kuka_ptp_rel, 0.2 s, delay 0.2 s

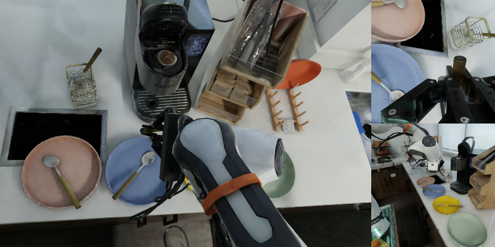R joints 9 -12 -5 -141 63 144 39, 545 108 214, 42 56 -71, 88 -7 47, 14. Camera 300 201 864, 36 -27 -89, -10 -96 25

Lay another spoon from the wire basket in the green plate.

PTP_REL {A1 -3.73, A2 0.02, A3 -2.11, A4 -0.33, A5 -8.77, A6 -2.64, A7 -2.53}
GRIP(0.4)
